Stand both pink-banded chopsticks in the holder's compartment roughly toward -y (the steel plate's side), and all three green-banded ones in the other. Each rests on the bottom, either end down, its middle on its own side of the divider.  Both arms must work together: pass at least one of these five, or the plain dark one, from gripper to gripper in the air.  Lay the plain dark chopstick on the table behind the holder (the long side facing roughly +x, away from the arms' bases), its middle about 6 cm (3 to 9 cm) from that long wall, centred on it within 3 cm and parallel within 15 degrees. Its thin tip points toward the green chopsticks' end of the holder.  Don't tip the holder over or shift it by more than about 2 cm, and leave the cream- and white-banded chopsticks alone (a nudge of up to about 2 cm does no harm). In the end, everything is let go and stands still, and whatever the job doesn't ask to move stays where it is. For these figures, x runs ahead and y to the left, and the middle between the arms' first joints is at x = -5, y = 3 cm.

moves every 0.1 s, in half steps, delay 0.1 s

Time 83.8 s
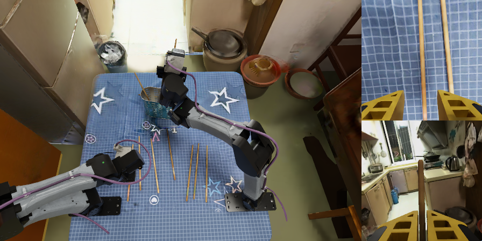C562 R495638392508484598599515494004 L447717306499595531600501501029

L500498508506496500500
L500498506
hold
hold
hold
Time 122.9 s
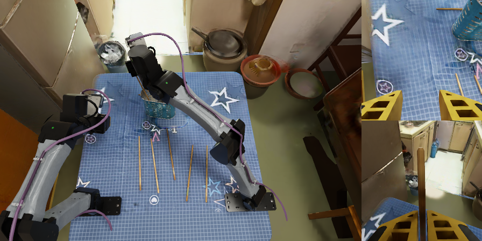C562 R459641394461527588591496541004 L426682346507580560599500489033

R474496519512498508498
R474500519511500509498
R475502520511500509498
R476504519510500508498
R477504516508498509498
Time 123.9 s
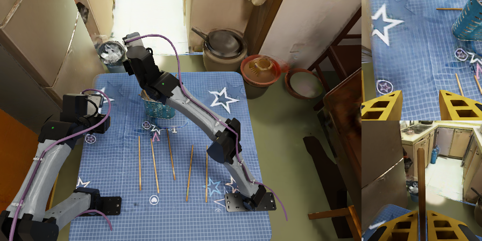C562 R456641396460521589591497541004 L426682346507580560599500489033

hold
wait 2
R499494499501500504498
R497486500505500509498
R497490500508500512498
R499498499509500513498
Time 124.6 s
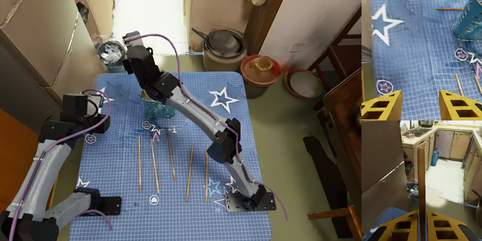C562 R456639397460517590591499541004 L426682346507580560599500489033

R505524493505500509498
R515518484507500510498
R523506474509500513498
R527498470512500516498
R524498470512500516498
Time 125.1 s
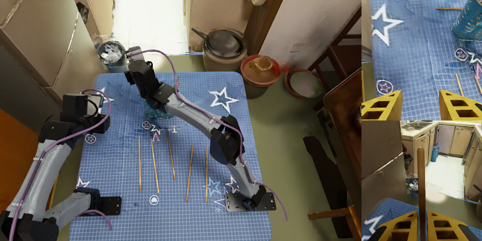C562 R456659397461521589591497541004 L426682346507580560599500489033

R521508470511500515498
R518518470509500513498
R518526470508500512498
R518526473507500510498
R518522473507500510498
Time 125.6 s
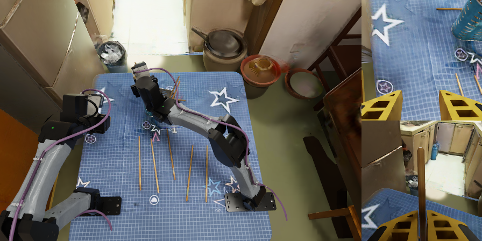C562 R458676394461521589591496541004 L426682346507580560599500489033

R518512475505500509498
R515512475504500507498
R512506478504498507498
R512506478503500506498
R511502482501500504498
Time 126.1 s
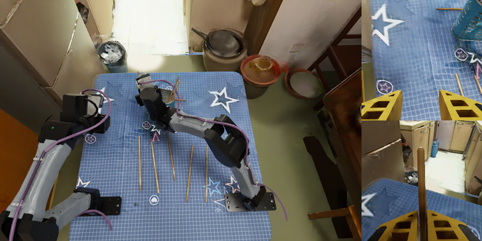C562 R460684392461520590591497541004 L426682346507580560599500489033

R509504481499498501498
R508506482
R508506482
R509506483494498497517
R508506482494498497517
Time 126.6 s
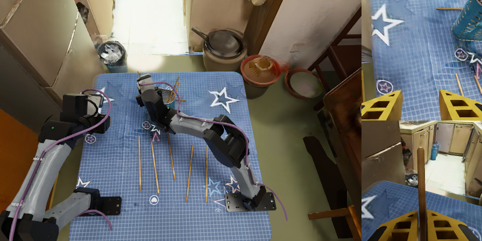C562 R460684391461518590591498541007 L426682346507580560599500489033

R508506482494498497513
R509504483
R506496486
R505484490
R502476493
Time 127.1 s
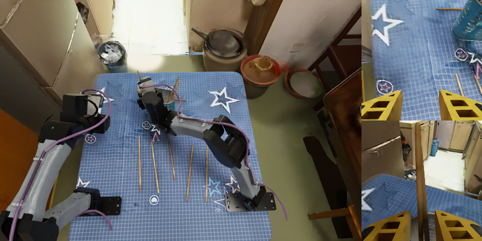C562 R461687390461522589591496541020 L426682346507580560599500489033

R502484496
hold
R497512500
R497514500
R497510500
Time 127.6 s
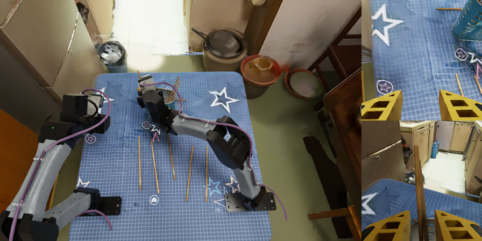C562 R462683389460520590591498541020 L426682346507580560599500489033

R497510500
R497510500
R497510500
R497510500
R499510501
R499508501
R499508501
R499508501
R499508501
R499508501
R499508501
R499508501
R499508501
R499508501
R499506501
R499504501
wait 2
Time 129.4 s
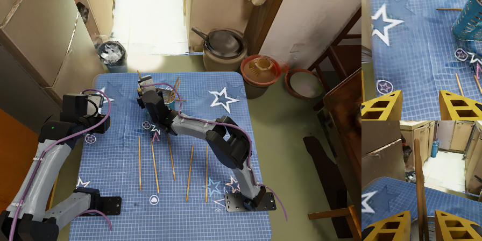C562 R461685389460521589591497541020 L426682346507580560599500489033

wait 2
R509492489503502500500
R517486477
R531490451499504496500
R542474430497504494500
R552452418489508494505
R561458415475512490505
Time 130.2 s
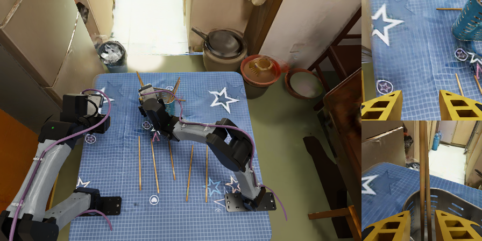C562 R464691379460529587590492544022 L426682346507580560599500489033

R568470417464518493505
R579490415454520493500
R594518410444522492500
R604534406435524491500
R614548402430526491500
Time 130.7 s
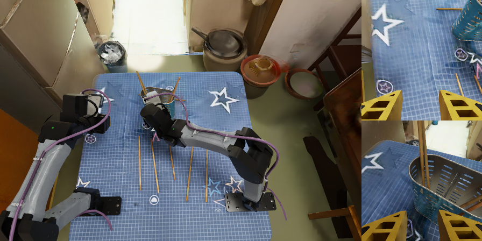C562 R473690364467553578592500538026 L426682346507580560599500489033

R616556395424528493500
R617562394421530493507
R620564394420532492507
R623564397420534489505
R624562401421538488500
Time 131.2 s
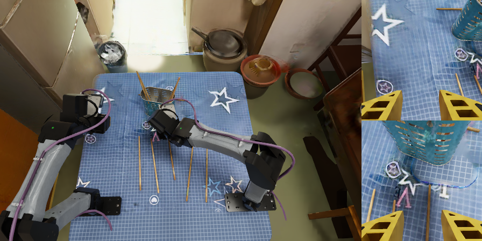C562 R489703347480585550597510522033 L426682346507580560599500489033

R622558408424540485500
R616554411427540485500
R603544423438536486500
R593538432446532485500
R573526450461526487500
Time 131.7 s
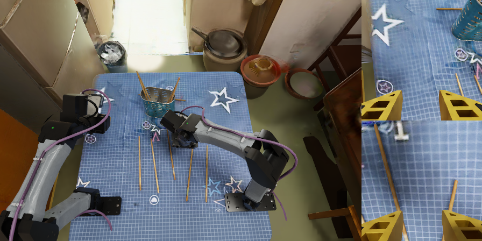C562 R506716335494599516600507497034 L426682346507580560599500489033

R558516463471520489500
R545510472479512489500
R536504478485508489500
R535504479488506489500
R534504480489506488500
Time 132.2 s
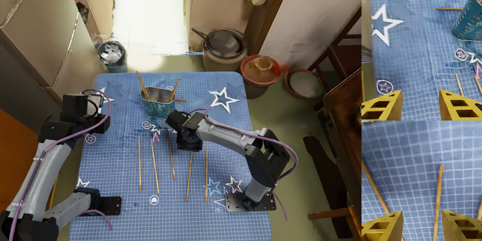C562 R509717333495600508599506490034 L426682346507580560599500489033

R533504483489506488500
R533502483489506488500
R532502485491504490500
R523502487493502493500
R513500491
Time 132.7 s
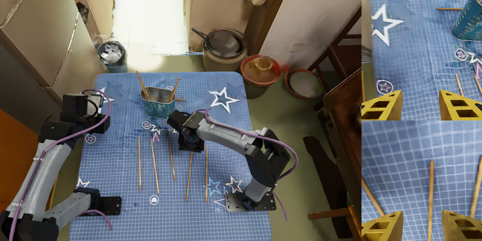C562 R512718331499600504599501488034 L426682346507580560599500489033

R504498496
hold
R499496501
R497496503
R497496503
R497496503
R497496503
R497496503
R497496503
R499496501
R497496503
R497496503
R497496503
R497496503
R499498501
R499498501
R488506511505500506500
R479514519509500510500
R484532518508502509500
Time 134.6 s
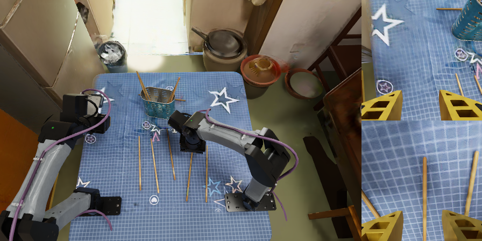C562 R513718331499600504599501488034 L426682346507580560599500489033

R492548512504502504500
R500554506
R501556504
R501556501499500499500
R501554501
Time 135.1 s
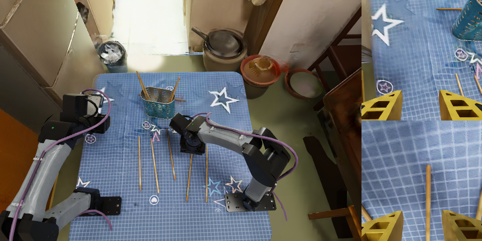C562 R513725332497600506599504487034 L426682346507580560599500489033

R501550501496500496500
R504546499495500494500
R506540497495500494500
R507534496496500496500
R506530495496500496500
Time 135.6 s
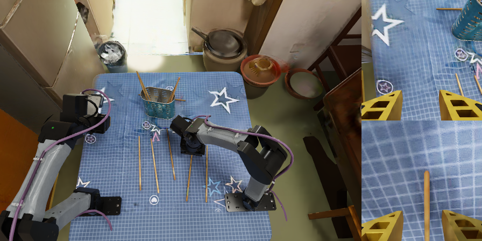C562 R514729332498600505599503487034 L426682346507580560599500489033

R504528496496500496500
R503524497
R503524497
R503524497496500496500
R503522497
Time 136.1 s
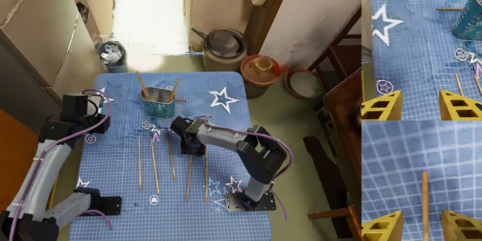C562 R514730332499600504599502487034 L426682346507580560599500489033

R503514497
R501506499
R501506499
R501502499
R501498499
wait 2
R501498499500500500466
R501498499500500500466
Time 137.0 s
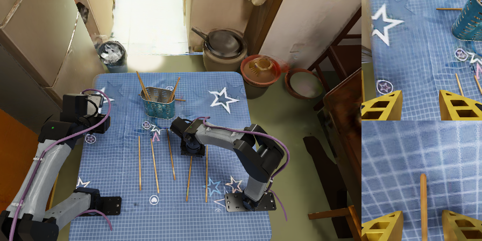C562 R514731331500600504599501487014 L426682346507580560599500489033

R501498499500498500487
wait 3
R512486489496500493498
R525474480492500488498
R518448484493500493498
R507420493497500497498
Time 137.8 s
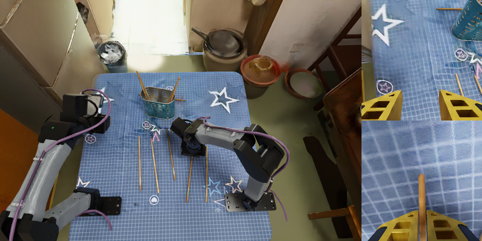C562 R517731329504600500599496487003 L426682346507580560599500489033

R487412509505500506498
R478414517509500510498
R487440509507500507498
R496462504
R499470501
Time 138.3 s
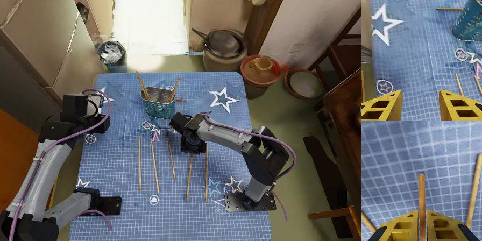C562 R515723331501600502599499487003 L426682346507580560599500489033

R497470503
R496470504
R494470505
R493472504
R493480504
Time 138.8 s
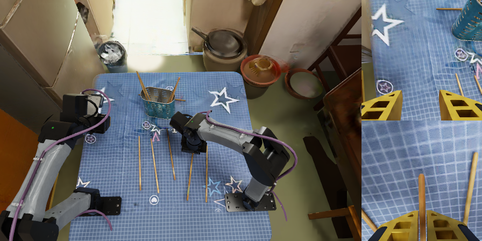C562 R514719331500600503599500487003 L426682346507580560599500489033

R499492501
hold
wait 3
R501492510506498497498
R503480519512496495498
R487446542526492498498
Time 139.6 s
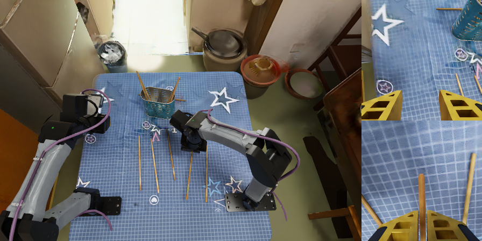C562 R514717332500600505599501487003 L426682346507580560599500489033

R473418562537486502498
R455388581548482508498
R446374587553478511498
R441370586555478510498
R439370585555478510498
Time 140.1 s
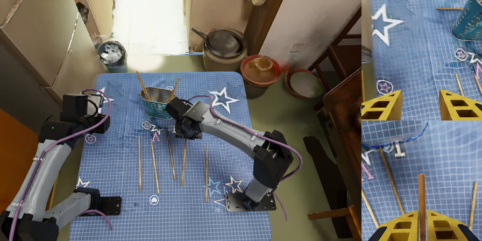C562 R504698345489596528599512496003 L426682346507580560599500489033

R438370586555478510498
R436374587556480508498
R430378593559482509498
R422384598559482509498
R414382605563484510498
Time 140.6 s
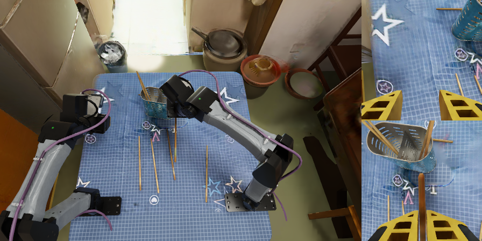C562 R494670359475581554597521514003 L426682346507580560599500489033

R410376609566484513498
R407366612571488516498
R405358616576490518498
R405362619580492517498
R406366620580494514498
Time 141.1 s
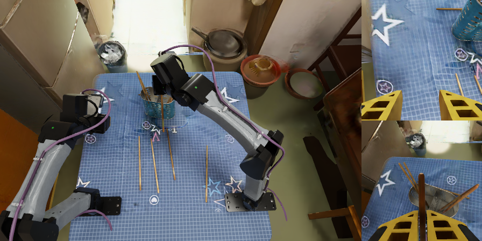C562 R479646375461554575592522532003 L426682346507580560599500489033

R414394613577498508498
R420412608572500505498
R434446594562502500498
R443464586555504498498
R458482573545504497498
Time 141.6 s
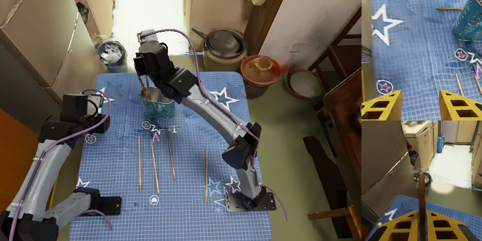C562 R465636390456527586590507544003 L426682346507580560599500489033

R467488562537506496498
R478490550530506500498
R482488540524506503498
R490486533518506505498
R491490529515508508498
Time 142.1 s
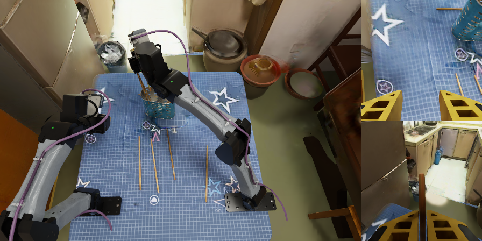C562 R461637395456521588589497545003 L426682346507580560599500489033

R493492528514508509498
R493494528512508508498
R493496528512508508498
R492496526512508508498
R492496524511506509498
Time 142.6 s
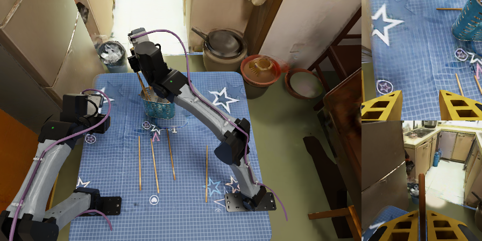C562 R461637396458519589590496544003 L426682346507580560599500489033

R496488517510504508498
R500478508508502509498
R501476501507500507498
R500480500505500506498
R499488499
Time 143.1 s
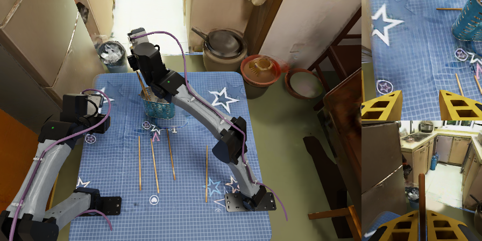C562 R460636399459514590591497542003 L426682346507580560599500489033

R500494497
hold
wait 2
R500494497501498504498
R499486499505500509498
R500492497508500512498
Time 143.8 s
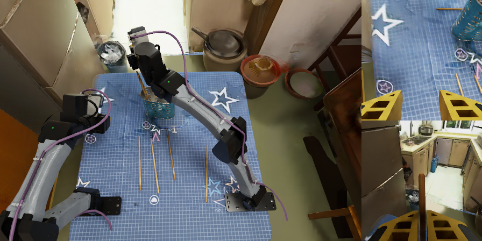C562 R460635399459510591591498541003 L426682346507580560599500489033

R500504494508500512498
R505532490504500507498
R511528482507500507498
R517522477508500512498
R518514473509498513498
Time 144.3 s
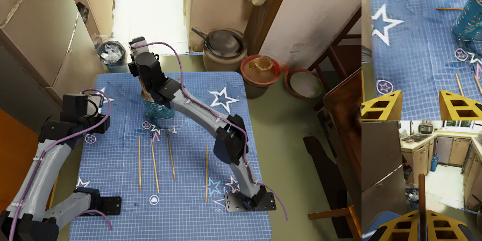C562 R459650400459513591591497541003 L426682346507580560599500489033

R518518473509500513498
R517526471511500512498
R516534472509500510498
R513540472508498509498
R510538472507498507498
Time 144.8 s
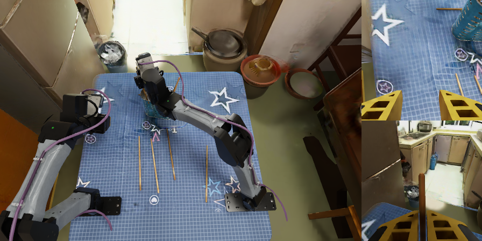C562 R462665398460512591591497540003 L426682346507580560599500489033

R509536471505498506498
R506532471504498504498
R504534472503498503498
R501532472501496501498
R498534474499496499498
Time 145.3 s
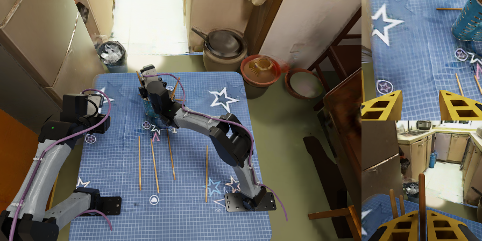C562 R464675396461511591592497540003 L426682346507580560599500489033

R497528476
R495526477
R494522478
R494520478496496496498
R494518481496496496518
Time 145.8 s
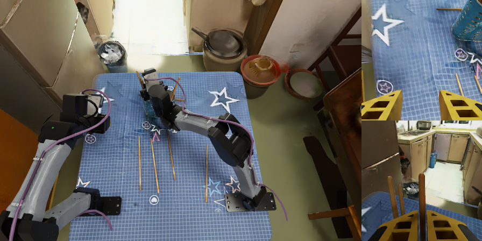C562 R465677395460511591592498540003 L426682346507580560599500489033

R494518481496496496518
R492518480496496496513
R492518480496496496500
R495516483
R498510489
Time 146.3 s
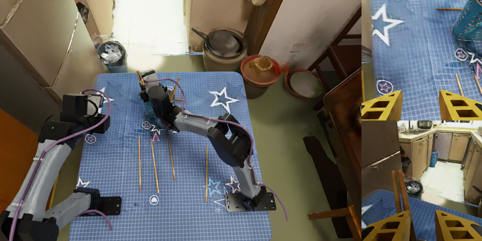C562 R464680393459513590591497541020 L426682346507580560599500489033

R502500496
R503494497
R503494497
R503492500
R503490500
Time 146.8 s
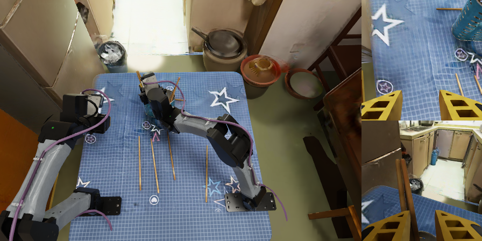C562 R464681393459514590591496542020 L426682346507580560599500489033

R503490500
R503490500
R501490499
R500494500
hold
R500504500
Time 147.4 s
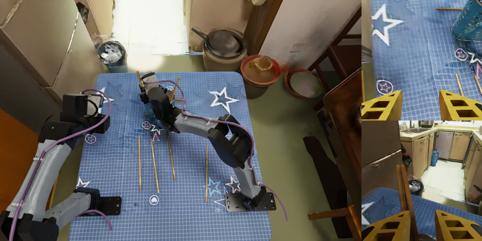C562 R464679393459513590591497542020 L426682346507580560599500489033

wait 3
R508498490500502500500
R514492479501504501500
R526488457
R533478438501504501500
R536464421501504501510
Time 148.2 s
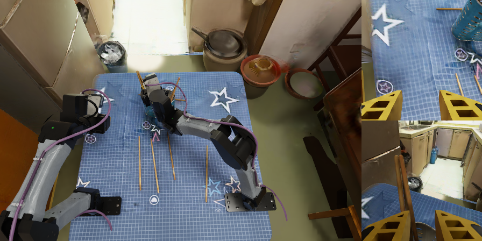C562 R467681387460516590591495542020 L426682346507580560599500489033

R535452414501506501510
R534442418503504503516
R535446425501504504511
R528464448500504503516
R521482467499504501510
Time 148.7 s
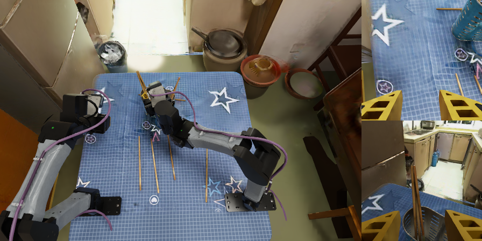C562 R473667370458512590590496543045 L426682346507580560599500489033

R511504485497504500505
R506518495496504498500
R503522497496504498500
R501516499
R501514499
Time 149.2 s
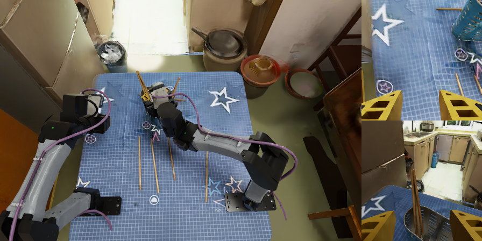C562 R475665369458511590590496543050 L426682346507580560599500489033

R501514499
R499512499
R499510499
R499508501
R499508501
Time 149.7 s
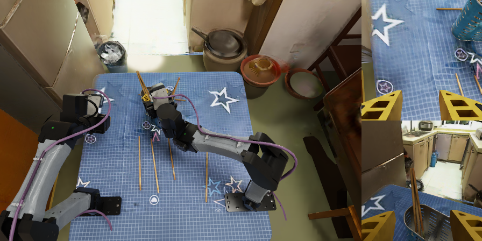C562 R475666368459512590591497541050 L426682346507580560599500489033

R499508501
R499508501
R499508501
R499506501
R499508501
R499506501
R499506501
R499506501
R499506501
R499504501
R499504501
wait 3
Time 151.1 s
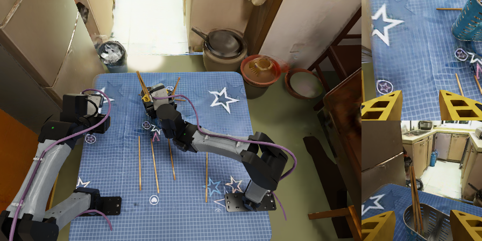C562 R475667368459512591591497541050 L426682346507580560599500489033

hold
hold
hold
hold
hold
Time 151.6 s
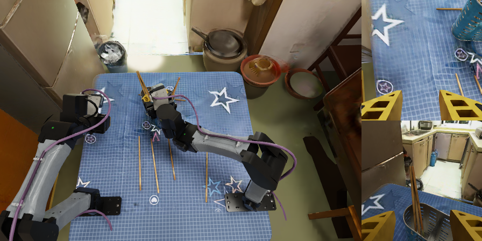C562 R475667368459512591591497541050 L426682346507580560599500489033

hold
hold
hold
hold
hold
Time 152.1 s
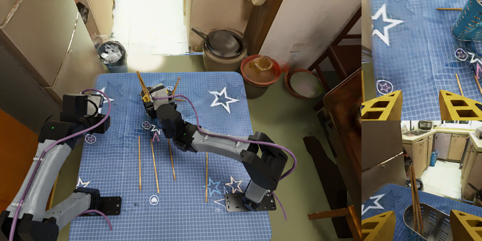C562 R475667368459512591591497541050 L426682346507580560599500489033

hold
hold
